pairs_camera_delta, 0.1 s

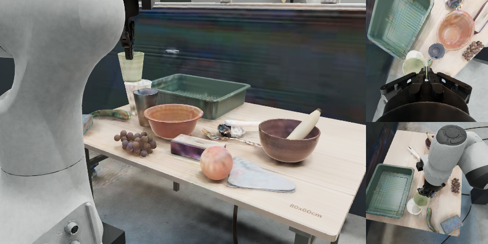R -159 -205 974, 0 87 49, -3 49 -87, 4. Camera 363, 0 -94 -35

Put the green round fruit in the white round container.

position x=+7 y=-10 z=+20 rotation rx=-1.4 ry=-1.1 rz=-0.3 grip=-4
